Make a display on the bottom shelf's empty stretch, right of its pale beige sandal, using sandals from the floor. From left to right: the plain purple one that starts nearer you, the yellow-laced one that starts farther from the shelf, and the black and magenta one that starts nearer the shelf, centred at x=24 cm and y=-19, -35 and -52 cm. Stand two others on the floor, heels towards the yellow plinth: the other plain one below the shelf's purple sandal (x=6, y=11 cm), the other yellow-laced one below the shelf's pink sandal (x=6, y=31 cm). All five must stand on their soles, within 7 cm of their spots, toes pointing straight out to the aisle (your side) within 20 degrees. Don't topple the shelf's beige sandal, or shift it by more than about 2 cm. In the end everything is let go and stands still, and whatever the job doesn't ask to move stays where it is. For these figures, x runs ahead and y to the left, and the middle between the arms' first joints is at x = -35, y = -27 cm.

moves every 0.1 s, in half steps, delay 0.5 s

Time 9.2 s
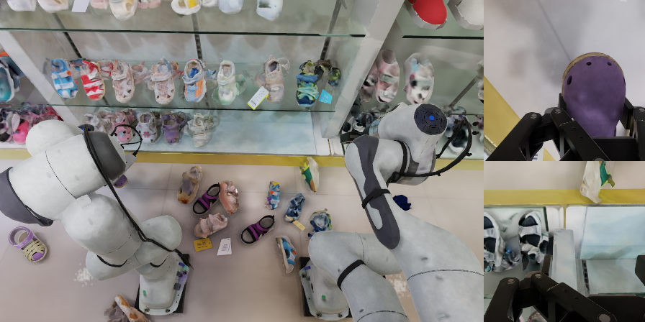C558 R598676379500587549400499503088e578632230 L368748383491599505450500413054e419605308

L496496502
hold
hold
hold
hold
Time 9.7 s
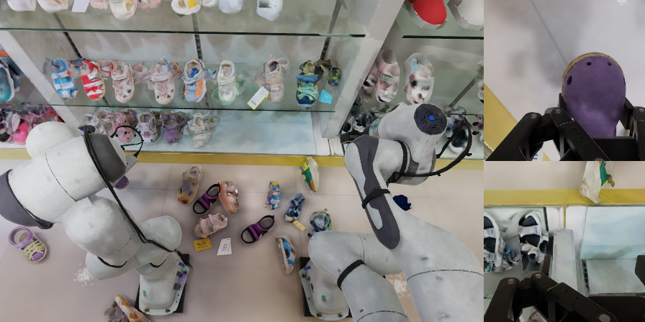C558 R598676379500587549400499503088e578632230 L370748382491600504450499413054e420605306

L514496501500512498490
L528492503498526498490
L544488504498538496490
L556482503498544494490
L564480501500548494490
L566480499500548494490
L568480499500548494490
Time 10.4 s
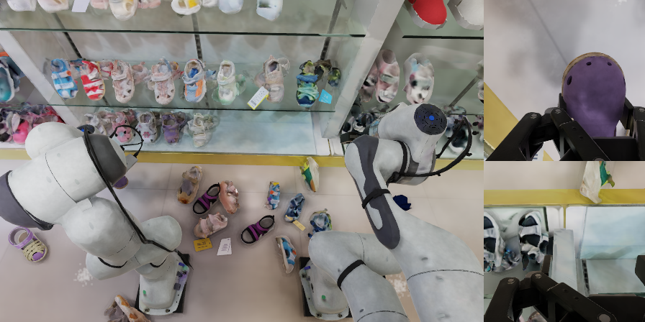C558 R598676379500587549400499503088e578632230 L369747382491600505448499414054e420605306

L568480501500548494490
L570480503502548496490
L570482505502548496490
L572482504504548496490
L574482506504550496490
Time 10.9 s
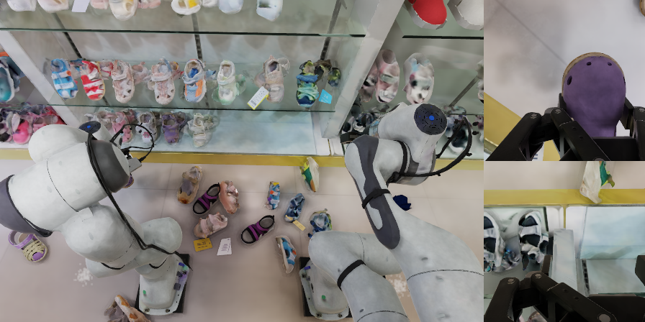C558 R598676379500587549400499503088e578632230 L377745383494600504426498433054e422604302

L576484508506550498490
L578484508506548498490
L585500518508548498490
L589512526510548498490
L568542537508534498490
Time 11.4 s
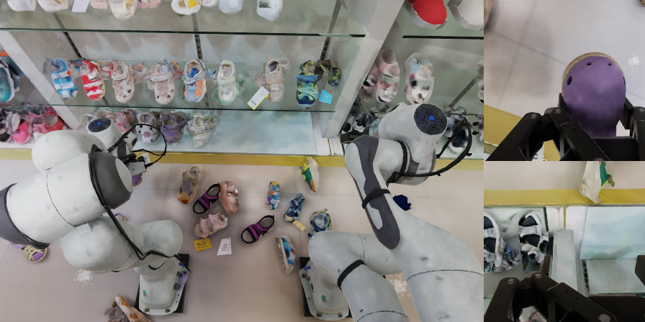C558 R598676379500587549400499503088e578632230 L389742384496600504408498461054e425604296

L546568542508520498490
L524590547504510498490
L508610542
L500620538
L494602534
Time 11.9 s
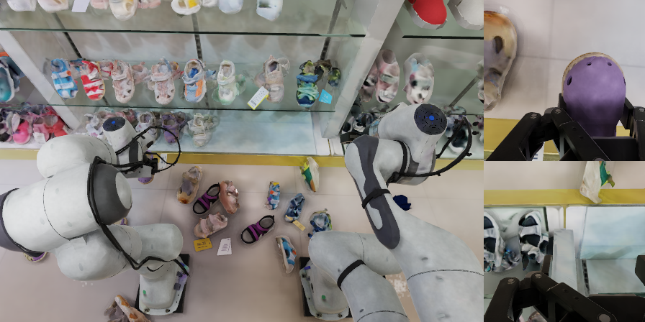C558 R598676379500587549400499503088e578632230 L404740386499600507400499496054e425604292

L492592532
L491580528
L493570524
L495554520
L497550518
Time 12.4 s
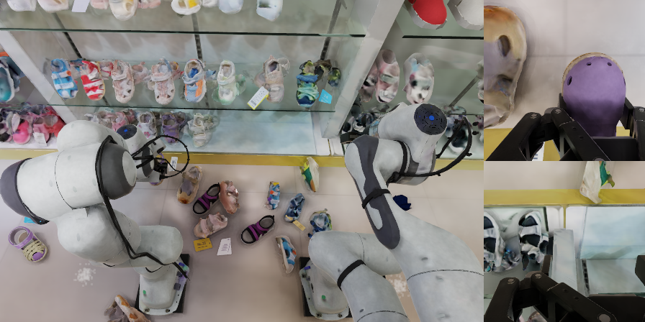C558 R598676379500587549400499503088e578632230 L410753390501600510400500504054e425604306

L495544516
L495542514
L493542512
L490540510
L490540510
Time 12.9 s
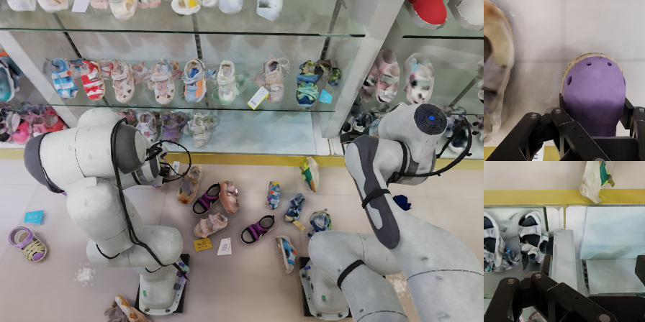C558 R598676379500587549400499503088e578632230 L409763392501600509400500504054e425608322

L490540510
L492536510
L492530510
L492526510
L492522510
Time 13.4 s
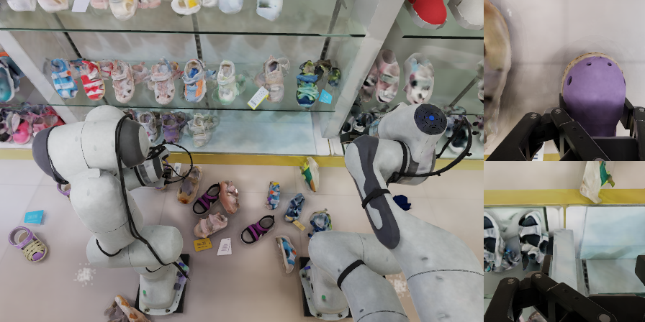C558 R598676379500587549400499503088e578632230 L410768393501600509400500505054e425610327

L492520508
L494518506
L496514504
L498508502
L498504502
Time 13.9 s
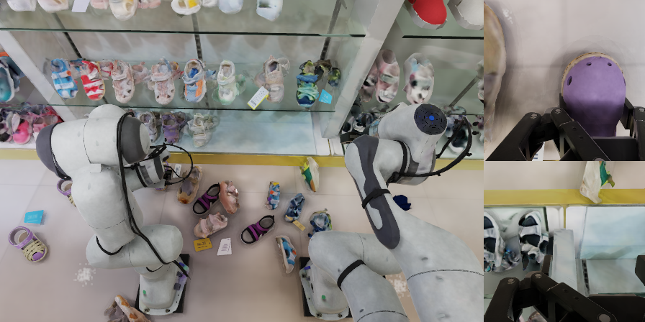C558 R598676379500587549400499503088e578632230 L409771393501600509400500504054e424612331

L498504502
L500502500
L500500500
L500500500500500500521
L500500500500500500521
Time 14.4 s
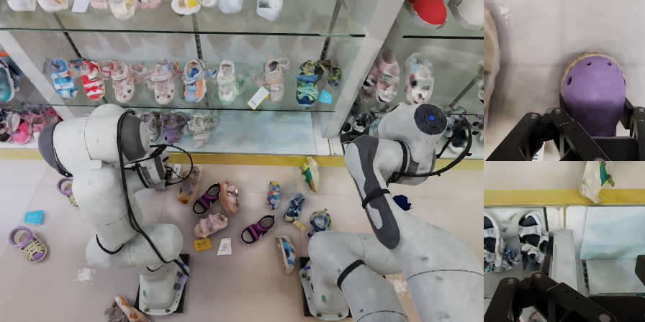C558 R598676379500587549400499503088e578632230 L409773394500600510400500503054e423613333

L500500500500500500521
L500500498500500500516
hold
hold
hold
hold
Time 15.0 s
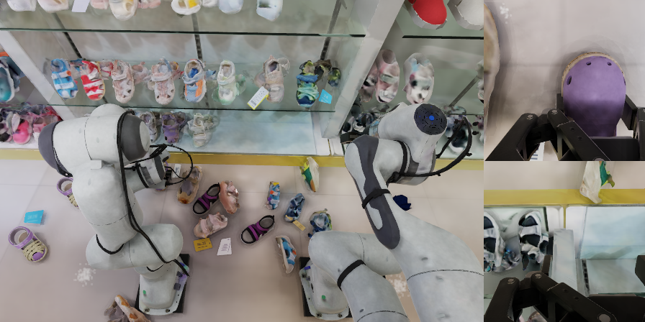C558 R598676379500587549400499503088e578632230 L409773394500600510400500503066e423613333

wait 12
L500456498
L500416494
L501370488
L509334482
L493324470500492498500
L472328461500488498500
L442374457500482498512
L418418456498476500512
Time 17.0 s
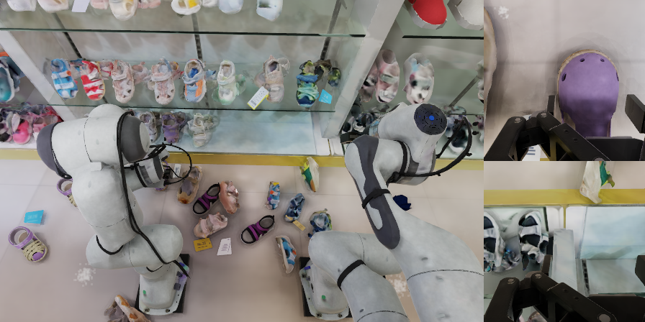C558 R598676379500587549400499503088e578632230 L408771394500600510400499504075e424612332

L406456459496472502511
L424482468494478502500
L423494474492476502500
L419496478492474502500
L405496479492472502500
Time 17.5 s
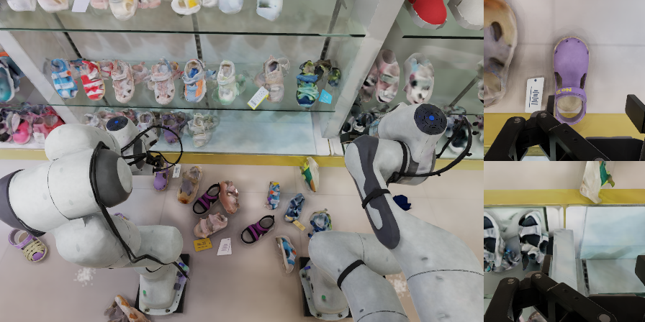C558 R598676379500587549400499503088e578632230 L405744393501599510400501502076e424604300

L415496484492476502500
L409500484492474502500
L403506485490472502500
L393510483490470502500
L407510487488474503500
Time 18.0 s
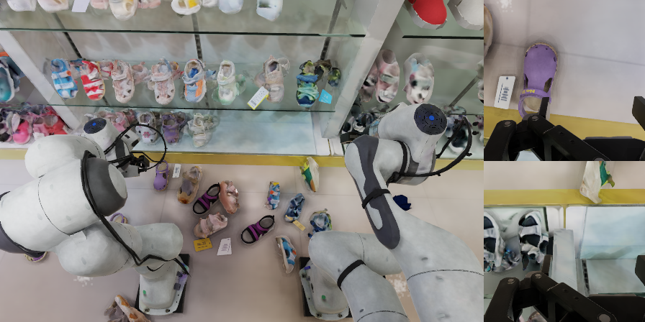C558 R598676379500587549400499503088e578632230 L391739387500599511401502488087e423604292

L405512487488472503500
L403512487490470502500
L393512485490468500500
L407512487490472500500
L405512487492472500500
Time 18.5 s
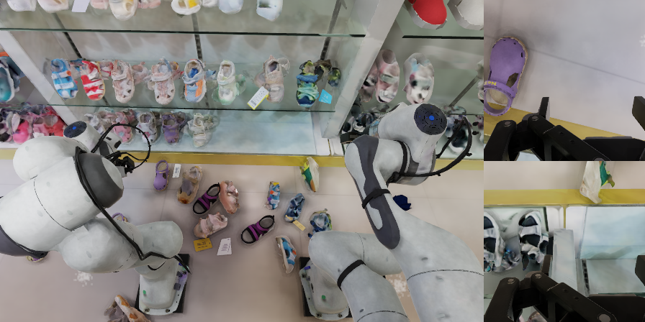C558 R598676379500587549400499503088e578632230 L375738383499599511404502472087e421604293

L405514487492470500500
L397514485492466500500
L411512488494472500500
L407512489494470500500
L403514489494470500500
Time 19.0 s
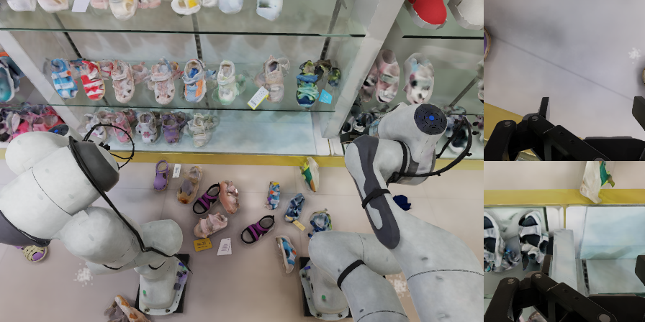C558 R598676379500587549400499503088e578632230 L360740380497600509409501458087e418604299

L395514487494468500500
L405514489494474500500
L413514488494476500500
L423512490494480500500
L431510491494482500500
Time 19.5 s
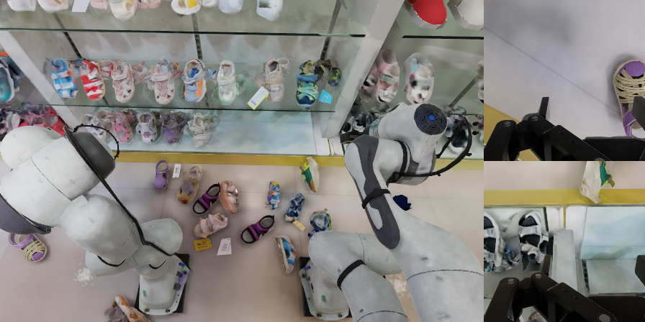C558 R598676379500587549400499503088e578632230 L346741376496600508417502444087e415605305

L437508491494486500500
L446506493494488500500
L452506494494490500500
L458504494494490500500
L460504496496492498500
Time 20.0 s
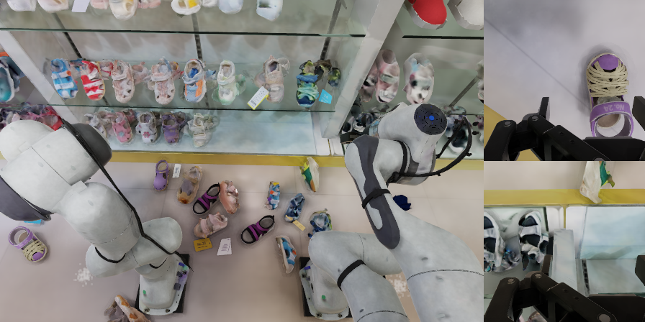C558 R598676379500587549400499503088e578632230 L333743374495600508426502432087e411607312

L462504496496492498500
L462504494496492498500
L466504494494494498500
L472504495494496498500
L478502497494498498500
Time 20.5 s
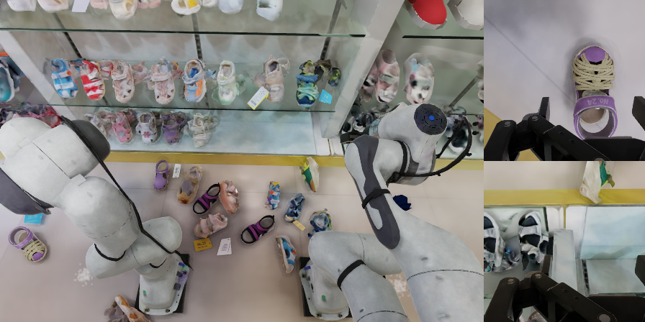C558 R598676379500587549400499503088e578632230 L327744373494600507430501428087e409608316

L482502499494498498500
L484502499494498498500
L484500499
L484500499
L488502501
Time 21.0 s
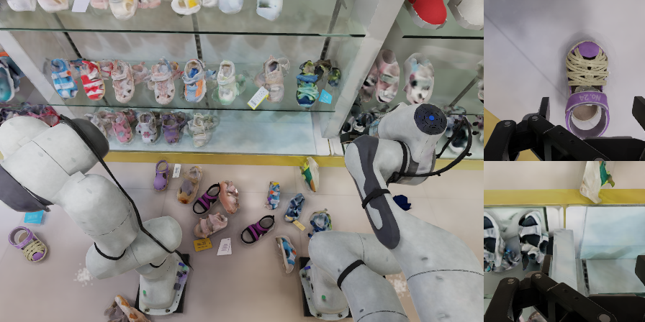C558 R598676379500587549400499503088e578632230 L324744372493599508433501426087e408609317

L494502502
hold
L504500502
L506498500
L504498498
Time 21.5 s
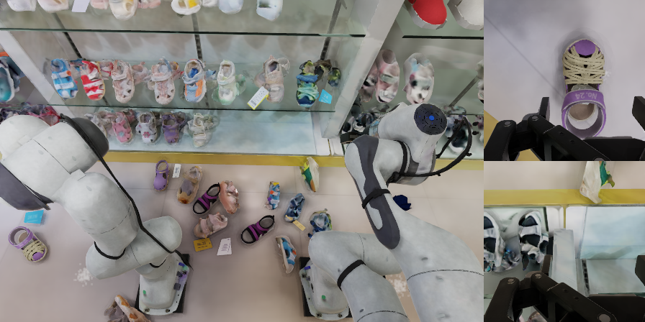C558 R598676379500587549400499503088e578632230 L322744372494600506434501425087e407610318

L504498498
L504498496
L504498498
L504498498
L504498498
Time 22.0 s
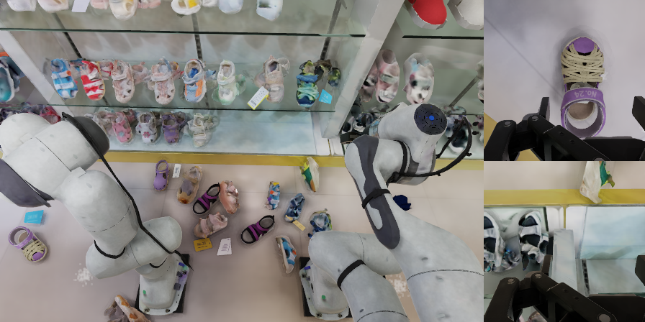C558 R598676379500587549400499503088e578632230 L321745372494600505433500425087e406610320

L504498498
L504498498
L504498498
L504498498
L504498498
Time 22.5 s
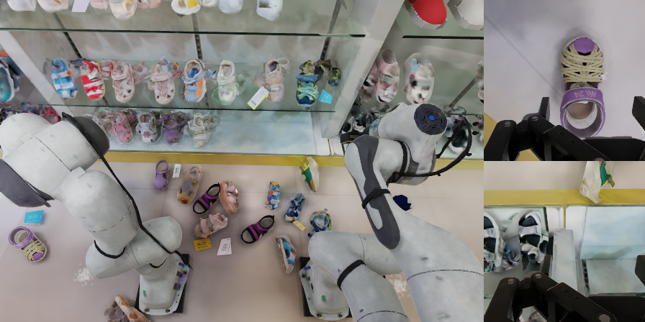C558 R598676379500587549400499503088e578632230 L321745372494600505434500425087e406610320

L502496500
L502496500
L502496500
hold
hold
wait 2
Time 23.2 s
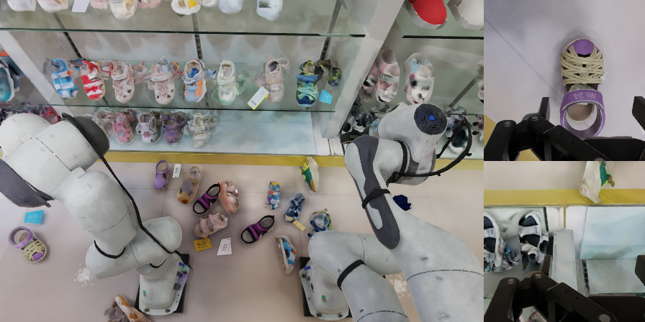C558 R598676379500587549400499503088e578632230 L321745372494600504434499425087e406610320

hold
hold
L492530500
L486560501500498500500
L482578503
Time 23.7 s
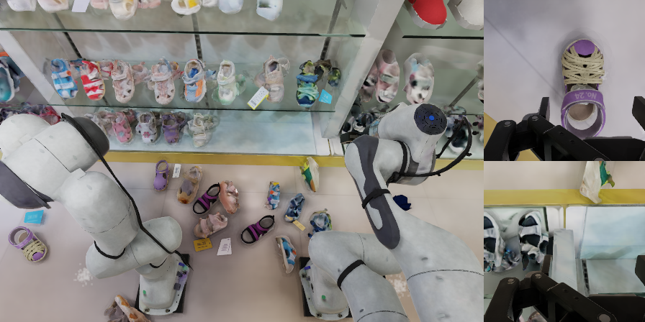C558 R598676379500587549400499503088e578632230 L322744372494600505434500425087e407610320

L480600505
L480606505
L480600507
L478582509
L479566511
L477556511
L479550511
L478546509
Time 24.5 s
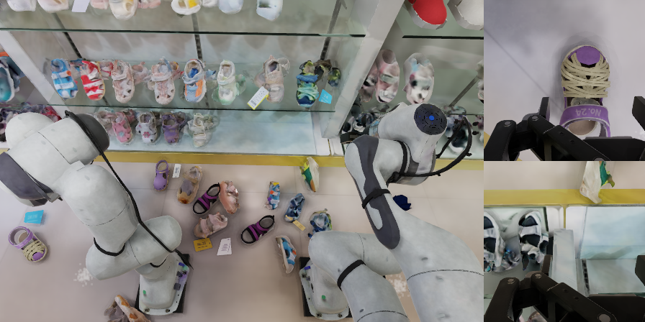C558 R598676379500587549400499503088e578632230 L322755371494600505435500424087e403614326

L480544509
L480542509
L482542509
L482542509
L482538509
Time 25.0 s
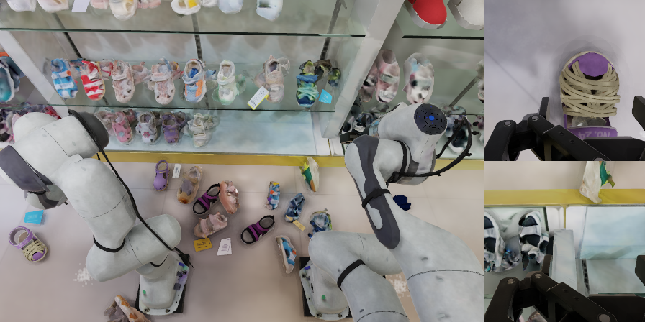C558 R598676379500587549400499503088e578632230 L322764371494600504435499424087e399618332

L484532509
L484528509
L484524509
L484522509
L484522507
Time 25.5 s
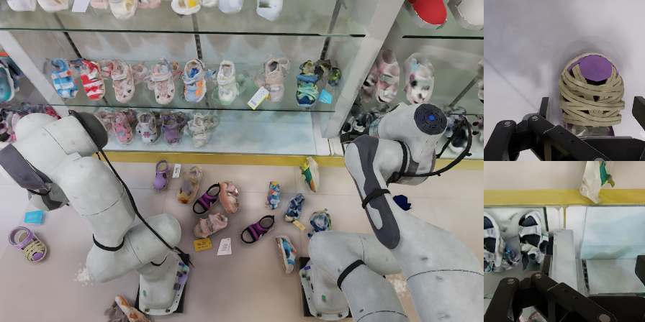C558 R598676379500587549400499503088e578632230 L321768371494600504435499424087e397620334

L486522505
L490518502
L494510502
hold
L500496502
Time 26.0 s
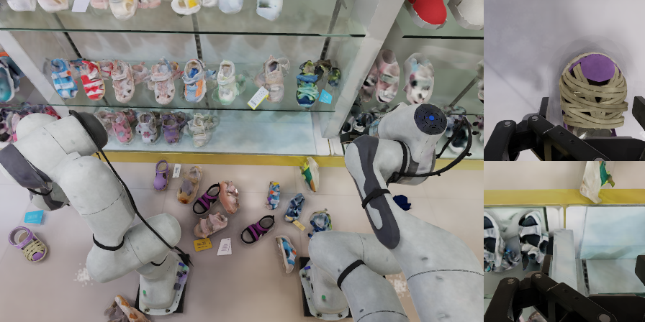C558 R598676379500587549400499503088e578632230 L321769372494600504435500424087e396621335

L502492500
L504492500
L504494498
L504494498
L504494498
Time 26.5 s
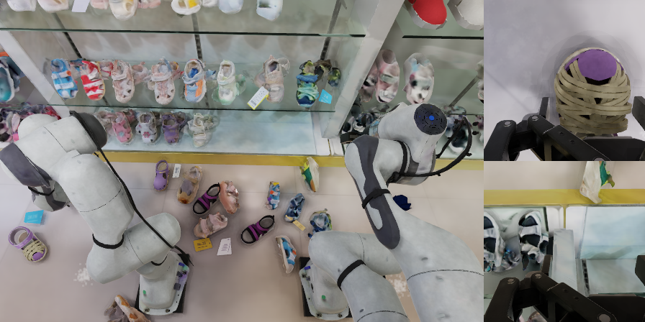C558 R598676379500587549400499503088e578632230 L319773372494600504434499424087e394624337

L506494498
L504494498
L506494498
L506496498
L506496496
L506498496
L506500496
L504500498
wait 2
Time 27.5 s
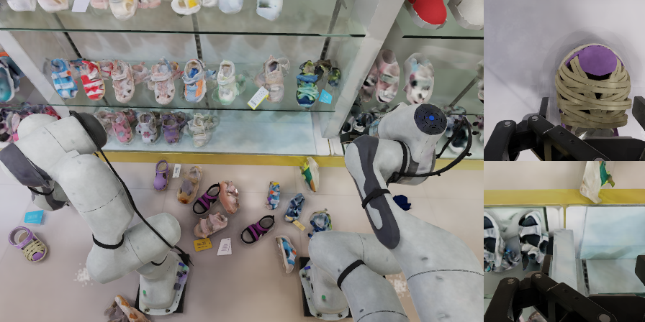C558 R598676379500587549400499503088e578632230 L319772373494600505434500424087e394623337

hold
hold
L500500500500500500460
L500500500500500500460
L500500500500500500460
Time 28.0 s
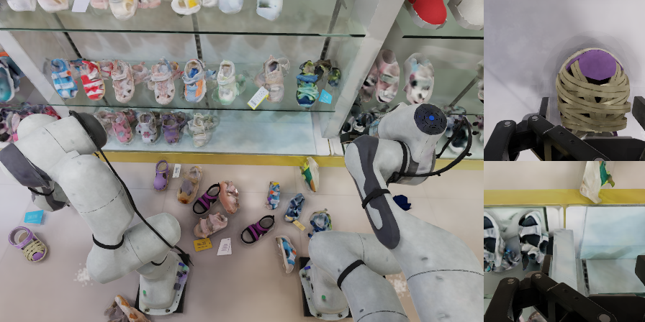C558 R598676379500587549400499503088e578632230 L319772372494600505435500424087e395623336

L500500500500500500460
L500504500500500500460
L500504502500500500460
L498504502500500500460
L498504502
L498504502
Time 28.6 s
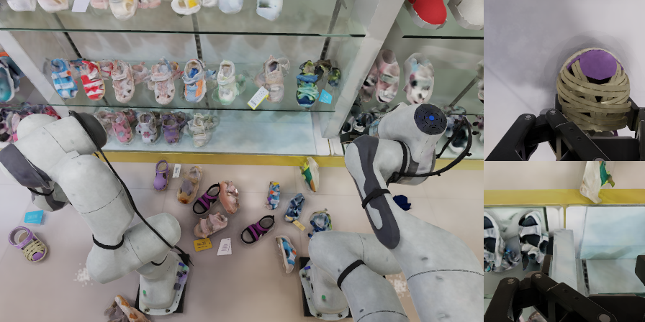C558 R598676379500587549400499503088e578632230 L319771372494600505435500424062e395623336

L498504502
L498504502
L498476502
L500448502
L500414500
L504384498
L508362496
L514354491
L517392489
L519434487
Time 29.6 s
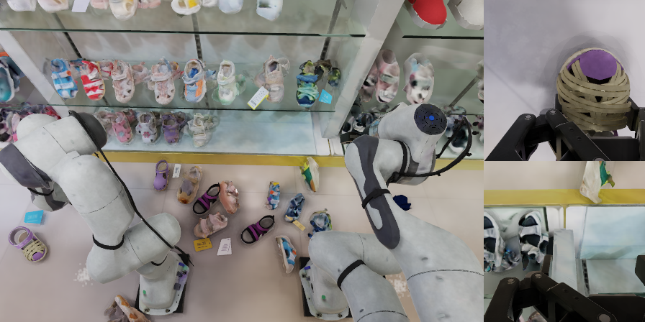C558 R598676379500587549400499503088e578632230 L319770372494600505434500425062e396621335

L517472485
L513494485496496500490
L510498490494496500490
L504494492496496502490
L502492496
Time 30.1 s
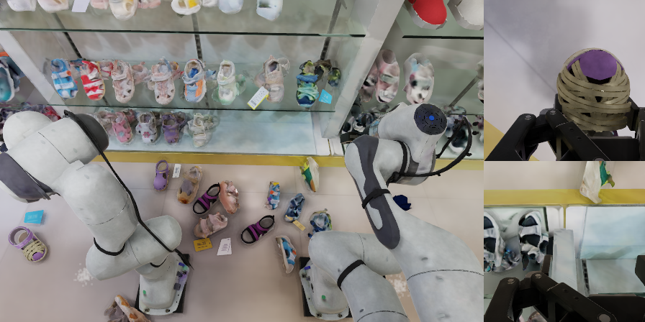C558 R598676379500587549400499503088e578632230 L318749373494600506433501425062e403613325

L500492496
L502492496
L502494498
L502496500
hold
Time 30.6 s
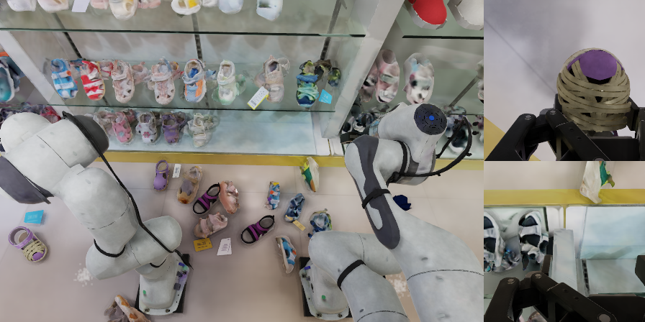C558 R598676379500587549400499503088e578632230 L320748372495600506434501425062e405612322

hold
hold
hold
hold
L518496507500514500490
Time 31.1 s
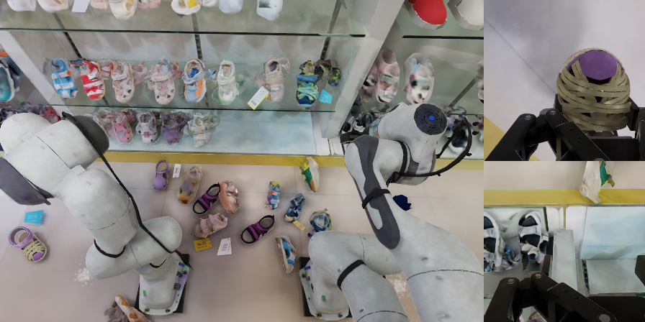C558 R598676379500587549400499503088e578632230 L320747372494600505435500424062e406611322

L537490512500528500490
L559484519500544500490
L575478524502554500490
L583472524502558500490
L585470524504560500490
L587470522504560500490
L589470522504560498490
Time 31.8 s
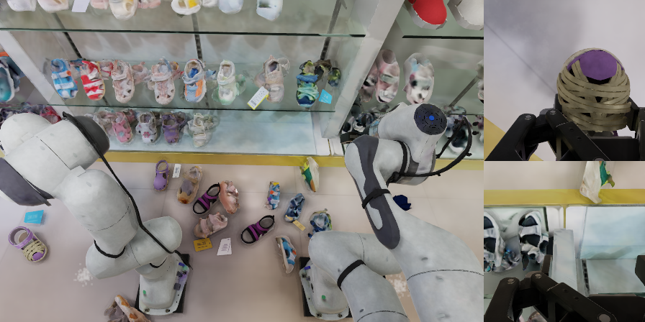C558 R598676379500587549400499503088e578632230 L322746372494600505430499428062e407610320

L591472524502560498490
L595472525502560498490
L567478517500544498490
L567486521500540500490
L569494527500542500490
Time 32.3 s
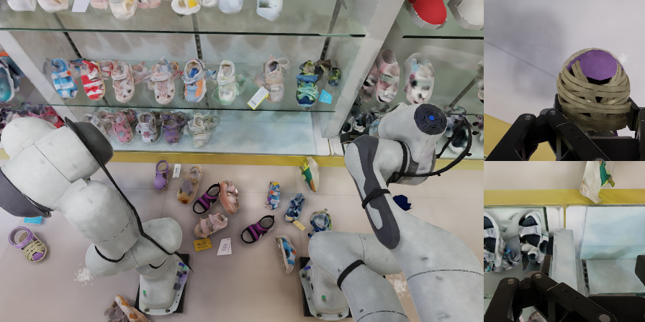C558 R598676379500587549400499503088e578632230 L337743377496600507410499456062e412607313

L565498527500538500490
L556524535500530498490
L540546542500522500490
L528568549502518500490
L512564543502512500490
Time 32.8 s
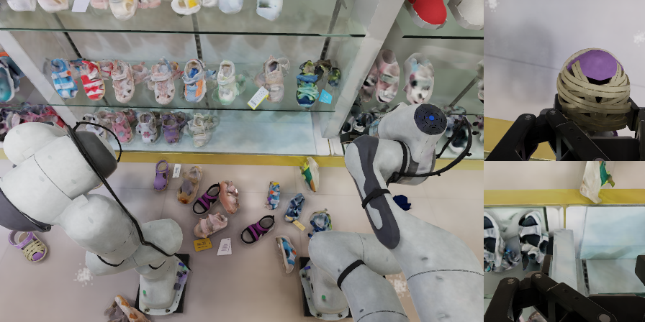C558 R598676379500587549400499503088e578632230 L350739381498600508402500482062e416605306

L500582538500508500490
L490592533
L486592533
L481594531
L481588529
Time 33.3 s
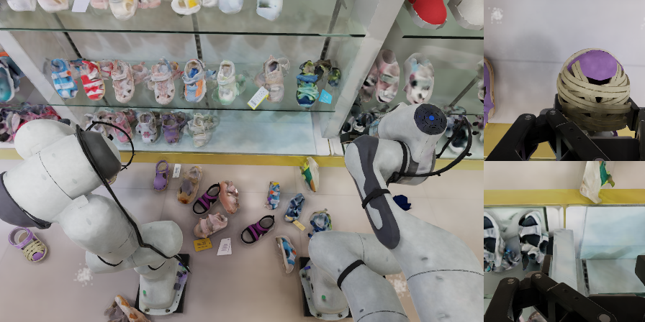C558 R598676379500587549400499503088e578632230 L362743387500600508400500500062e417605308

L481580525
L479560519
L479550515
L479544513
L481540513
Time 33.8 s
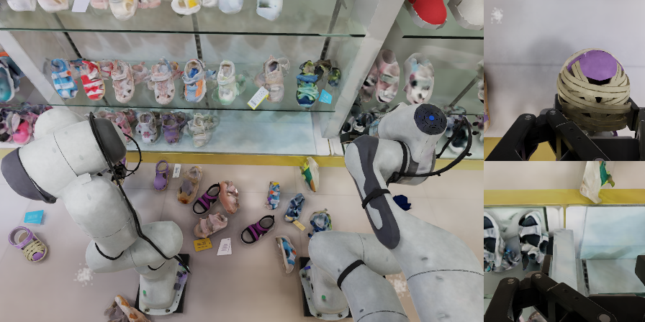C558 R598676379500587549400499503088e578632230 L364755390501600508400501501062e415608320

L483540513
L483540511
L485540511
L485540511
L485540511
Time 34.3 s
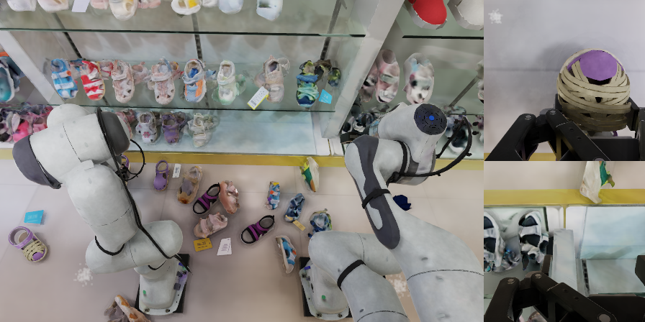C558 R598676379500587549400499503088e578632230 L364765391500600507400500502062e413613330

L485534511
L485528511
L485522511
L485520511
L486518509
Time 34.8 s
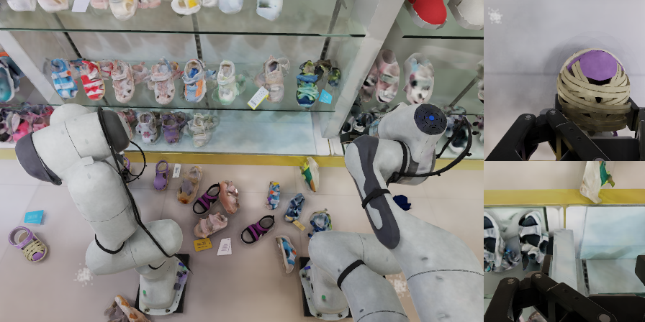C558 R598676379500587549400499503088e578632230 L364768391500600507400500502062e411615333

L490514504
L494508502
L496504502
L496504502
L498502500
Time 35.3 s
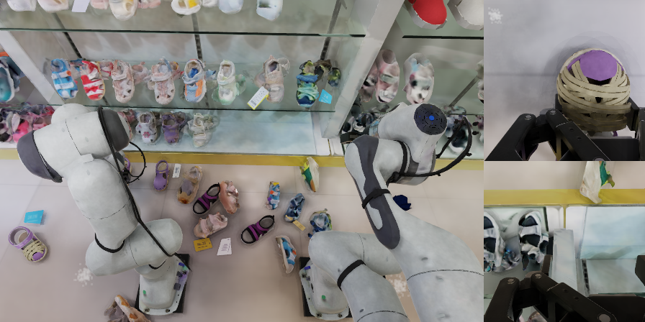C558 R598676379500587549400499503088e578632230 L363771392500600508400500502062e410616335

L500500500
L500500500500500500526
L500500500500500500526
L500500500500500500526
L500500498500500500520
L502500498500500500508
L504500496
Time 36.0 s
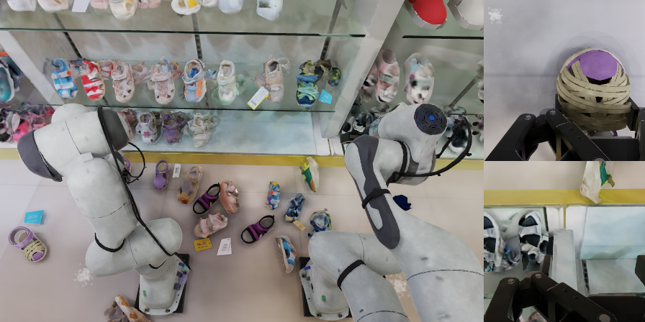C558 R598676379500587549400499503088e578632230 L362772393501600508400500502062e409617336

L504500498
L504500498
L502500496
L502500496
L502498496
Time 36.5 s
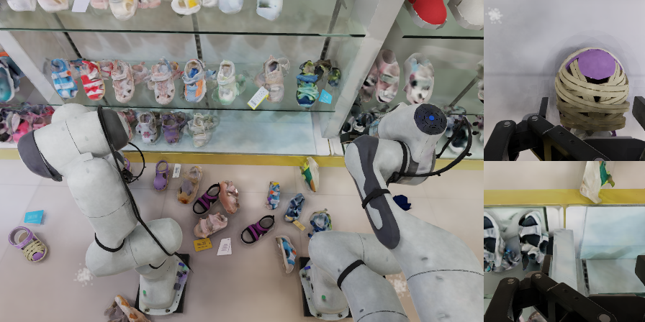C558 R598676379500587549400499503088e578632230 L362772393501600508400500502087e409617336

L502500496
L502498496
L502498496
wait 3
L500458498
L500418494
L502372490
L511338485
L520332467490496496500
L525342447482494497500
L526390419468494498500
L523434401460494500500
L516472415464494502500
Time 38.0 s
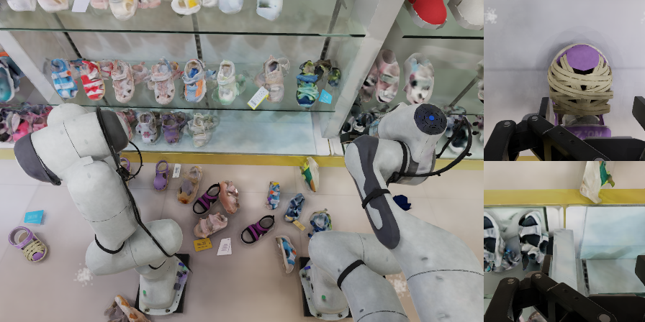C558 R598676379500587549400499503088e578632230 L359764393499600508400498504087e411614331

L512496413464494502500
L510504409466494504500
L509504397462496504500
L504498422472496505500
L504492418478496505500
